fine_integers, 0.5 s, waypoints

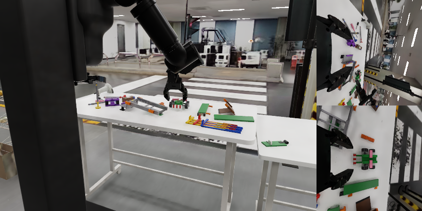R 538 -216 74, 50 6 -87, 12 -99 0, 81. L 332 177 194, 95 -19 -26, -15 -98 16, 102. Camera -728 -628 412, 89 37 -27, 39 -92 0
53758,-21644,7443,-30005,-1826,-8027,8116,33237,17682,19430,23388,-415,17551,10180

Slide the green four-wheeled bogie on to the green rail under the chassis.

56062,-21489,2416,-30047,-1732,-7924,8103,33237,17682,19430,23388,-415,17551,10180
